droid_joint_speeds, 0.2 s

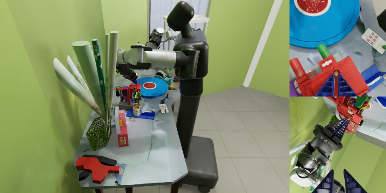R joints 5 -80 -11 -124 -138 51 -10, 307 -146 363, 26 86 -44, -87 1 -49, 17. L joints -100 46 -97 -73 -38 -67 -8, 353 12 221, -37 -45 -81, -87 47 13, 7. Camera 58 1124 886, 17 -81 -57, -98 -20 0

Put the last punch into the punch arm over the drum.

[0.00, 0.00, 0.00, 0.00, 0.00, 0.00, 0.00, 0.83, 0.02, -0.01, -0.01, 0.01, -0.01, 0.02, 0.01, 1.00]
